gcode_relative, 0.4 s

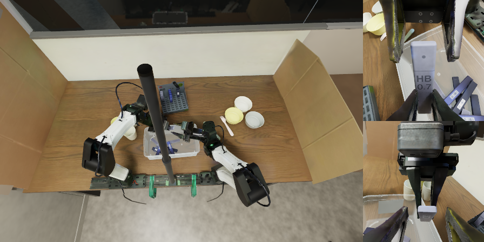R 220 -20 224, 32 95 -6, 92 -29 26, 43. L 241 18 191, -9 -78 -62, -92 31 -25, 17. Camera -166 -43 1007, 48 -2 -88, -4 -100 0

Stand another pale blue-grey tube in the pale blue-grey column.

T1 G91 G1 X-0.8 Y4.5 Z-1.5 A-0.4 B0.4 C1.0 S43.6
T2 G91 G1 X0.0 Y0.0 Z0.0 A0.0 B0.0 C0.0 S13.1
